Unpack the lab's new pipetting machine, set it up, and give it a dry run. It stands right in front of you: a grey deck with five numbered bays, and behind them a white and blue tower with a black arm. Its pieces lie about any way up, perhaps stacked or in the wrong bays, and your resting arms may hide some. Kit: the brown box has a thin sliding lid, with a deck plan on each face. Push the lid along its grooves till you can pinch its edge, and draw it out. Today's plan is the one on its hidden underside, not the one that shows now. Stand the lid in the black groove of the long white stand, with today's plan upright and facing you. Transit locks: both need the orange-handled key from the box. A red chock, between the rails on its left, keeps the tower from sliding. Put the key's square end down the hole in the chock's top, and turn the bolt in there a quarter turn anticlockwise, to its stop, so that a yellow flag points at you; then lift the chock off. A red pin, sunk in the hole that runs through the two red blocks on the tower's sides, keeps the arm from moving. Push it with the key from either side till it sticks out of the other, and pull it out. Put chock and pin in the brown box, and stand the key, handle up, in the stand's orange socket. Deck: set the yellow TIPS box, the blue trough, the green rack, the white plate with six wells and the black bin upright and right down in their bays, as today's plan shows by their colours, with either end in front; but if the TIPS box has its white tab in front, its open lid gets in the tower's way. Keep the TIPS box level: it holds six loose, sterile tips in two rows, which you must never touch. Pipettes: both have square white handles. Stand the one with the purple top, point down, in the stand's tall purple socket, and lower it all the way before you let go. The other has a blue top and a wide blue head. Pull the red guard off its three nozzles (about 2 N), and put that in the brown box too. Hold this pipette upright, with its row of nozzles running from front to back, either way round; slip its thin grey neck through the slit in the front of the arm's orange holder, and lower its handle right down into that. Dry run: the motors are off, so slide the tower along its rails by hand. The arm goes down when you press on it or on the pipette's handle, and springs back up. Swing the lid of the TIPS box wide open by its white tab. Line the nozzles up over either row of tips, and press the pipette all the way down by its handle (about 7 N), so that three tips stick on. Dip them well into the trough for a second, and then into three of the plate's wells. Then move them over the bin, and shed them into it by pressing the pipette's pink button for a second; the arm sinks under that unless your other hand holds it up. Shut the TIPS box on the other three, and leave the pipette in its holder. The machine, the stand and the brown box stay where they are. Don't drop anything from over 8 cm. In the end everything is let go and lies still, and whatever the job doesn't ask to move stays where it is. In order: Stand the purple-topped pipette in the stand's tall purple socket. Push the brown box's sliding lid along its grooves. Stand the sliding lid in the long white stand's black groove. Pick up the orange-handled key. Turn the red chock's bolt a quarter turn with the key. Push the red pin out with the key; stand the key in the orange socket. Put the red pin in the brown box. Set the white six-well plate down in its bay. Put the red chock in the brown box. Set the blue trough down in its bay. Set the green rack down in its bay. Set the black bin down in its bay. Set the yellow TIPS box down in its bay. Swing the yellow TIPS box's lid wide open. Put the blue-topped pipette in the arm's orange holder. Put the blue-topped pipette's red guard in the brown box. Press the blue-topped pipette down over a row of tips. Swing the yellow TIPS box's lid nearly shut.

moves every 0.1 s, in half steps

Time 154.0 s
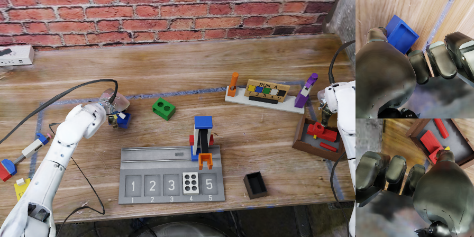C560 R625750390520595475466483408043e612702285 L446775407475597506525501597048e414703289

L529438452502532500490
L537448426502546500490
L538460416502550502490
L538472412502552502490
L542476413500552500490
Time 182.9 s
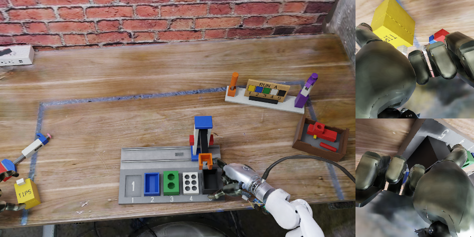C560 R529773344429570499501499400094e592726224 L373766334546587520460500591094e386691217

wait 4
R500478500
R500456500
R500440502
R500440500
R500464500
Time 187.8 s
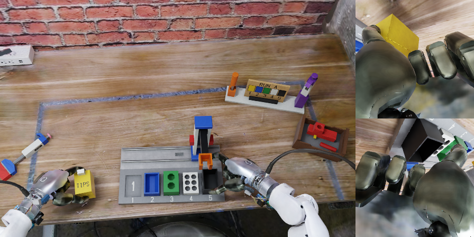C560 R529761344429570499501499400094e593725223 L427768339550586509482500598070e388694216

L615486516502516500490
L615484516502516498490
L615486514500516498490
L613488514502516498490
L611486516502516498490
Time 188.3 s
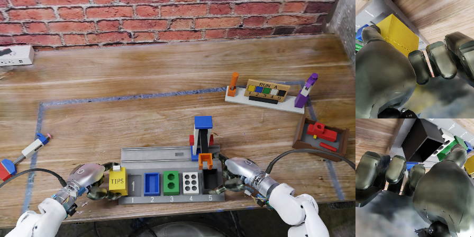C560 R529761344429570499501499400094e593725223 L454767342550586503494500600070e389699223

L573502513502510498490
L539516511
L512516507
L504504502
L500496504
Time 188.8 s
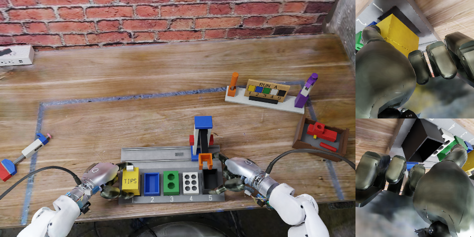C560 R529761344429570499501499400094e593725223 L461769343551586502497500600070e391703226

L500496504
L500496504
L500496504
L500496504
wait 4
L500504500
L498506498
L498512498
L500514496
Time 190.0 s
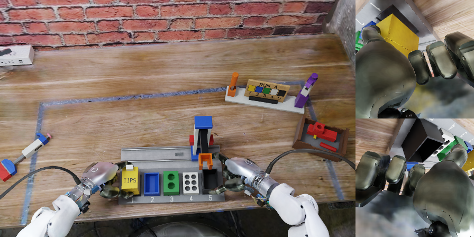C560 R529761344429570499501499400094e593725223 L461769343551586502497499600070e391703226

L502516496
L502514498
L502514498
L502512500
L502510498
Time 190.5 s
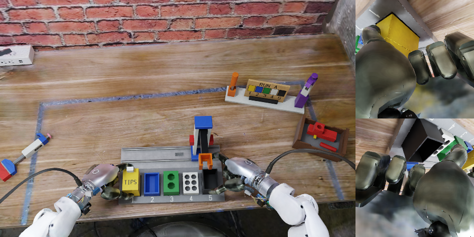C560 R529761344429570499501499400094e593725223 L461773343551586502497499600070e392704227

L500510498
L500510498
L502510498
L500508498
L500506498
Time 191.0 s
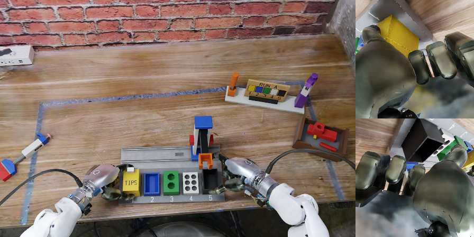C560 R529761344429570499501499400094e593725223 L461774343551586502497499600070e392705227

L498504500
L498504498
L498504498
L498504498
L498504498
L500504498
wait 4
L498502500498500502530
L498502500498500502530
L500500500500500500516
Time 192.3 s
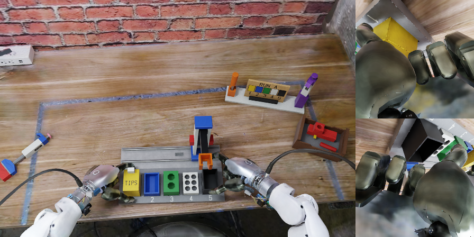C560 R529761344429570499501499400094e593725223 L461775343551586502497500600093e392705227

L504498500
L504498498
hold
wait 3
L502476498
L502454498
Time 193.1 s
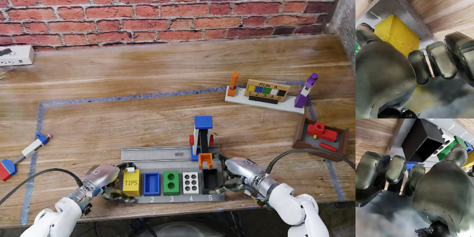C560 R529761344429570499501499400094e593725223 L461772343551586502497500600093e392704227

L498442502
L496442500
L496466500
L498488500
hold
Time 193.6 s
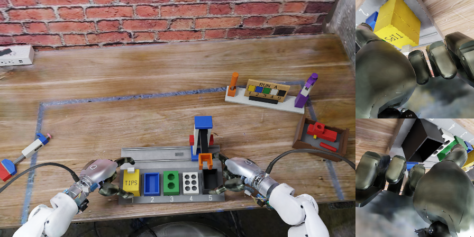C560 R529761344429570499501499400094e593725223 L461763343551586502497499600094e390700226

hold
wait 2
L495462508494500498460
L493426514490500495460
L482432535483500487474
L477460549471498480492
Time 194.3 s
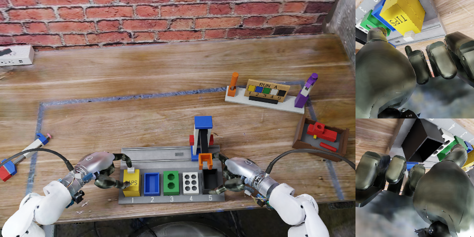C560 R529761344429570499501499400094e593725223 L461754344557582493498509600049e388698228

L468508562469496478500
L472538564471498478500
L483534541483498487500
L494506526
L501492508
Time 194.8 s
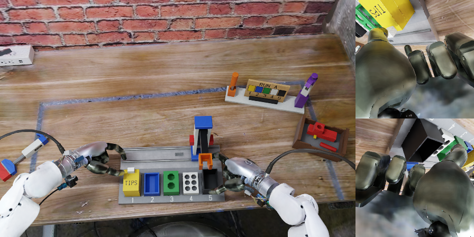C560 R529761344429570499501499400094e593725223 L456758354567571479499529596044e390703242

hold
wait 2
L508510495
L515518487
L521524479
L523522480
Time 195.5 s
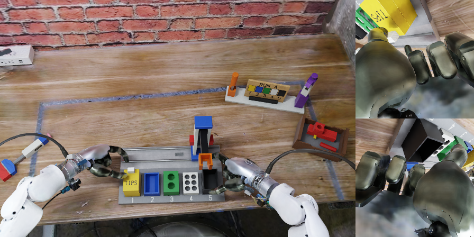C560 R529761344429570499501499400094e593725223 L458761352567571480499528596044e391704240

L517516485
L513514487
L511512491
L513512489
L513512489
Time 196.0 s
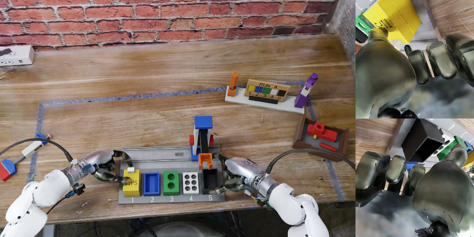C560 R529761344429570499501499400094e593725223 L461764350567571480499528596044e392705239

L509508493
L506504496
hold
L503502492
L503500486
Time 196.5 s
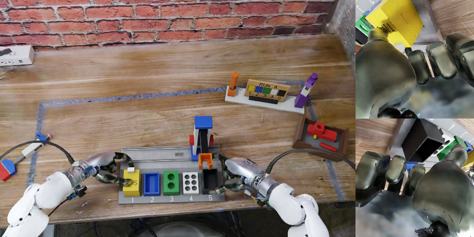C560 R529761344429570499501499400094e593725223 L462765348567571479499529596044e392705238

L501500488
L500500496
hold
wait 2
L500496498
L498490498
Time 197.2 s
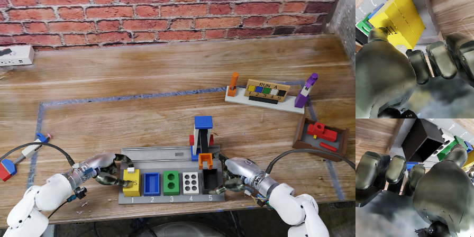C560 R529761344429570499501499400094e593725223 L462764347567571479499529596044e391704237

L498486496
L498486496
L500484494
L500484494
L501482490
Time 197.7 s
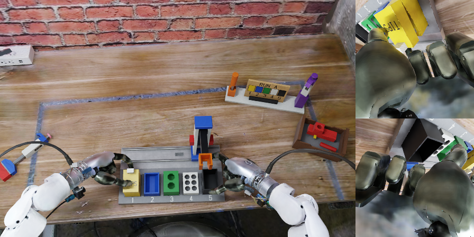C560 R529761344429570499501499400094e593725223 L462760346567571480499529596044e390702236

L499478488
L499478486
L499480486
L499482484
L499482482
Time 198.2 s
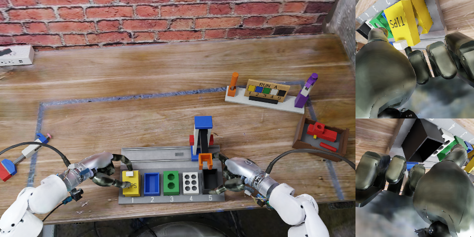C560 R529761344429570499501499400094e593725223 L462755343567571480499529596044e388699232

L499482480
L499484480
L500486478
L500488478
L500490476
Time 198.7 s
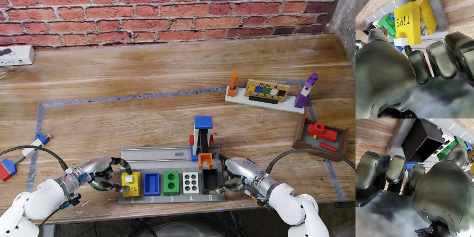C560 R529761344429570499501499400094e593725223 L462751338567571480499528596044e387696228

L500490476
L500492474
L500492474
L500494474
L500496474
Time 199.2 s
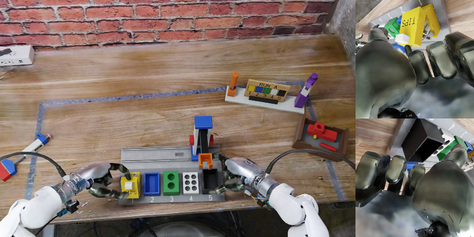C560 R529761344429570499501499400094e593725223 L462749332567571480499528596044e387694222

L500498474
L500500472
L500502472
L500504472
L500506472
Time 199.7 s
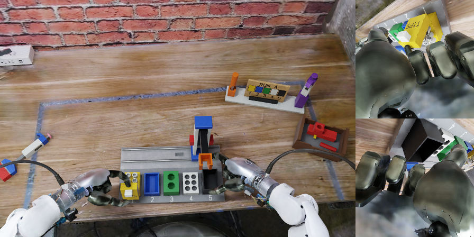C560 R529761344429570499501499400094e593725223 L462748327567571480499528596044e387693217

L500506472
L500508472
L500510472
L498512472
L498512474
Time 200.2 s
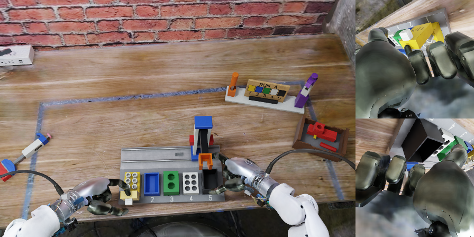C560 R529761344429570499501499400094e593725223 L462750320567571480499528596044e389692211

L498514474
L500514476
L498492496
L499468514
L498452526
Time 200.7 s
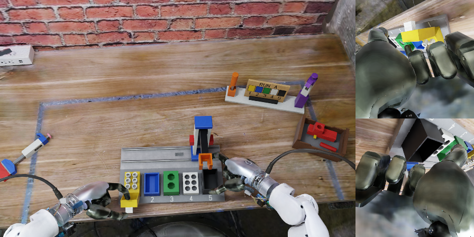C560 R529761344429570499501499400094e593725223 L462748318568571479499530595044e389691208

L498450528
L499468520
L499486510
L500496502
L500498502
hold
L466508526499492508509
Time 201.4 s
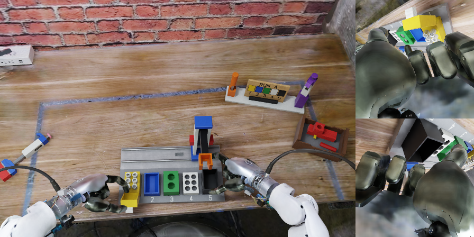C560 R529761344429570499501499400094e593725223 L461744322567571480498529596045e388691211

L430518551501486518509
L409522568500482522500
L409520568500482522500
L409520568502482522500
L411520566502482522500
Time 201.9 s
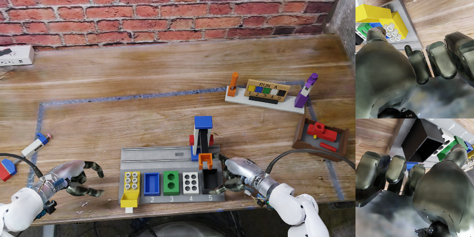C560 R529761344429570499501499400094e593725223 L440750336555583489479527594050e385688218

L413522564500482522500
L413522564498482522500
L413522564500482522500
L411522566500482524500
L413522564500484522500
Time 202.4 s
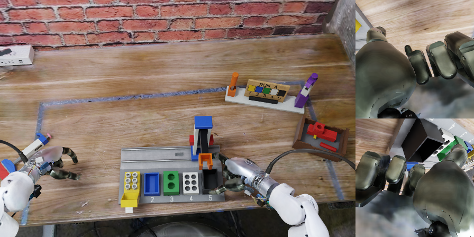C560 R529761344429570499501499400094e593725223 L418756351539592496459521589050e382685229

L413520566500484522500e500514554
L411520568500482524500e506528553
L419518571501482520500
L419516573501482520500
L415516570501482520500
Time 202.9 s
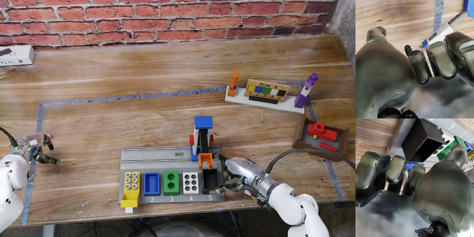C560 R529761344429570499501499400094e593725223 L396763367520598500443512581050e383689243

L417516570503482520500e520536562
L417518570503482520500e526540564
L421520571501482518500
L421518571501482518500
L455508547501488510500
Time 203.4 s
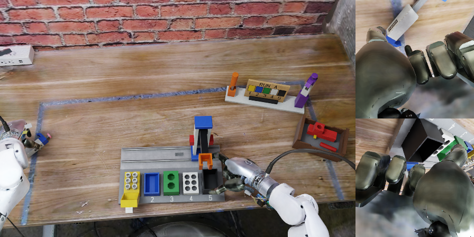C560 R529761344429570499501499400094e593725223 L375768382502600502430500572050e389696257

L491500519
L502498506
hold
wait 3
L500512498
L500524498
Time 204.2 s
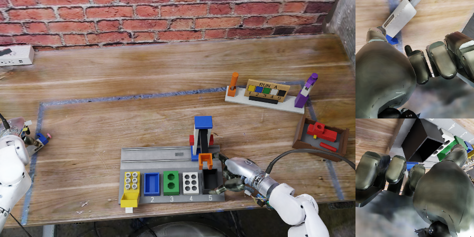C560 R529761344429570499501499400094e593725223 L375769383501600503430499571050e390697260

L500538496
L502548494
L502548494
L502546496
L500528498
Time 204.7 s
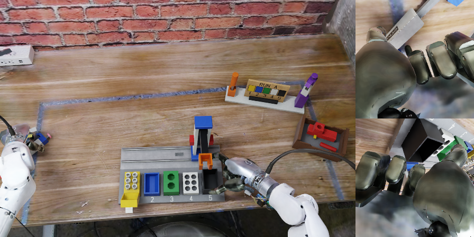C560 R529761344429570499501499400094e593725223 L375779383502600502430500571050e392701260

L500512498
hold
hold
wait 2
L500498502500500500460
L500498502500500500460
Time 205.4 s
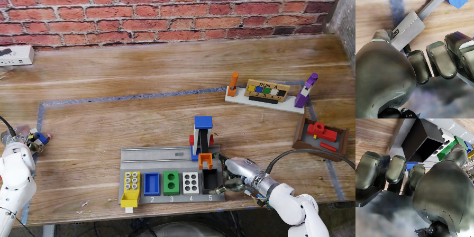C560 R529761344429570499501499400094e593725223 L375779383502600502430500571024e393701261

L500498500500500500484
L502500500500500500491
L502500500500500500491
L500500500500500500491
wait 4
R510484501506498500460 L502482500
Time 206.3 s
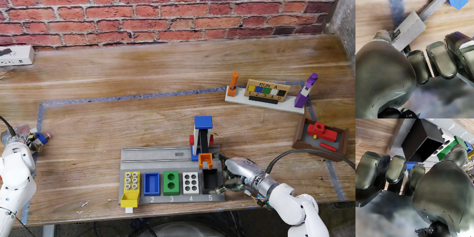C560 R529761344429570499501500400083e593725223 L375779383502600502430500571022e392700260

R520470501510498503460 L502464500
R530464504512500505480 L522436496505512486490
R530464504512500505500 L545420489506524472490
R530464504512498503500 L553418482506530466490
R530464504512498503500 L560424478509534463490
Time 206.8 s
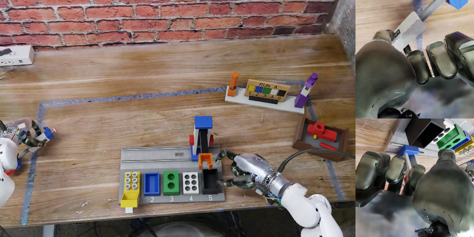C560 R534751345425566505502510401049e595723221 L387763381524597503444511582022e386693254

R532466504512500505500 L562432476509536461490
R530466504512500505500 L556438474507534460490
R530466504512500505500 L558438478507532458490
R528464504512498505500 L562438480507530458490
R528464504512498505500 L563442482503526454490
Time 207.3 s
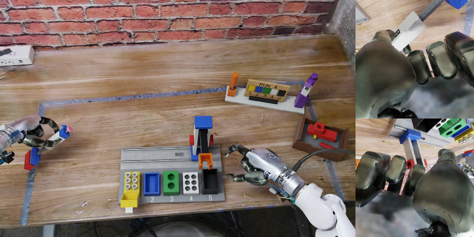C560 R540742346422561510503520402049e598722220 L405748374559580495479522595022e385692253

R526464506512500503500 L565446482499524450490
R524462506514500505500 L567458481493518449490
R522460504516498505500 L568466479490514447490
R522460506516498505500 L568472475488512447490
R520458507516498507500 L568478475486510447490
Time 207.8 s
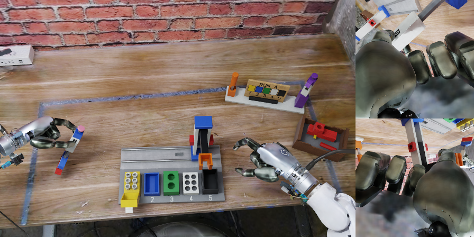C560 R545731347418555517503533406049e599721220 L423738367587544479506533594022e392700260

R516456507518498507500 L570474475482508447490
R514458507518500507500 L568472473480508448490
R510456505518498507500 L570462471480506448490
R510456505517498509500e505500510 L572452473480506448490
R508454507519498509500 L572440471478504448490
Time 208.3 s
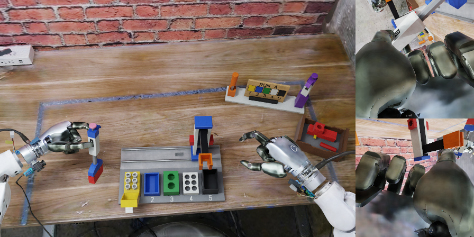C560 R547720348414546523501547412049e600722223 L440727361596495471529541587022e397708258

R504456506520498507500 L572432473476502448490e496512448
R500454506521498509500 L572428471473500450490e494510441
R498454506521498509500 L576436467471502454490
R494460506521498509500 L576442473471500452490
R490460505521498509500 L571444483473496452490
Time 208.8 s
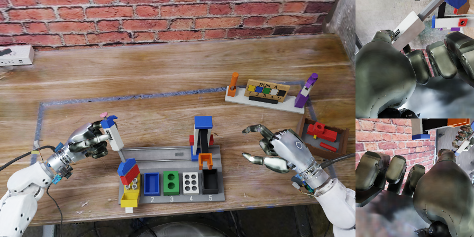C560 R547709349411534529499563422049e597724227 L456708358583448480545543578022e399713245

R484460505519498509500 L569460493471490454490
R480460505519498511500 L566468501469486456490
R474464502521496511500 L564480508467484456490
R472466504521496511500 L561482514469482458490
R466468504521498509500 L561488518467480458490
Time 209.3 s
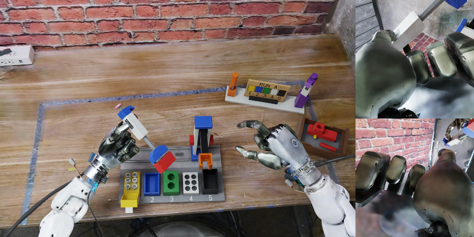C560 R541701349408522532495575434049e591728233 L470702362558419512550546573022e412723234

R464468504521498509500 L561488520467480458490
R462468501519496511500 L561488520467480458490
R462470503519496511500 L559486522469478458490
R460472501519498511500 L559484522469478458490
R460470503519498511500 L560484524467478456490
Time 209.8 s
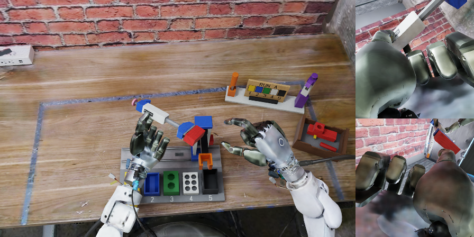C560 R531695349406510532491585447049e581732240 L483702370522414546552551569022e435732227

R476480502511498509500e485504519 L539484511482488473490
R492488501506500504500e506500506 L520484499497498488490
L498494500
hold
hold
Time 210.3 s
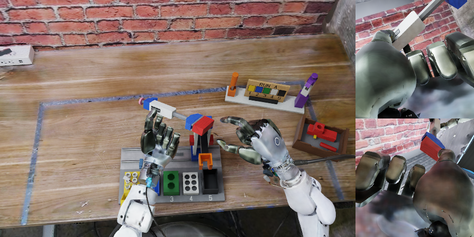C560 R529693350406505532488586451049e579733242 L487700371513415551554549568022e444733226

hold
R485502507502500502500
R469504514504502506500
R459500515503502508500
R457494515504502506500e473504508
R459492515e489502507
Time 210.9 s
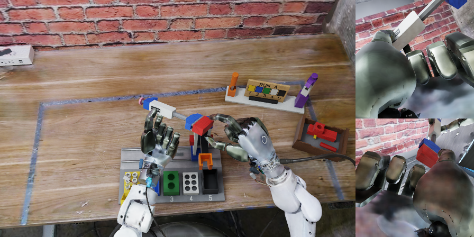C560 R521694353406502534485587453049e573734244 L487700371513415551554549568022e444733226

R459496513
R476496506
R492494501
hold
hold
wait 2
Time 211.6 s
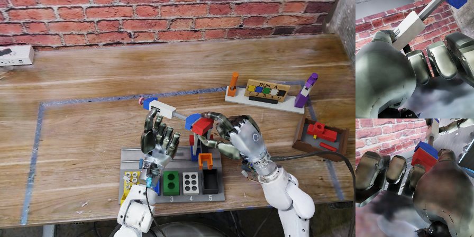C560 R517694354406502534485587453049e571734245 L487700371513415551554549568022e444733226

R502498500500500502461
R502498500500500502461
R500500502500500500488
R500500500500500500494
R500500500500500500494
R500500500500500500494
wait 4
R510498495
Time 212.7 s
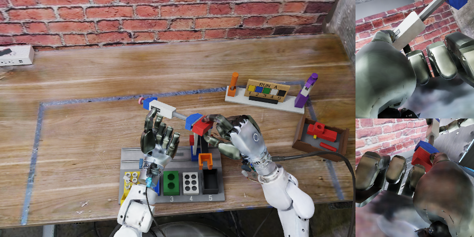C560 R517694354406501534484587453018e572734245 L487700371513415551554549568022e444733226

R519496489
R527494486
R527496484
R523500484e539494481
R523500484e542492479
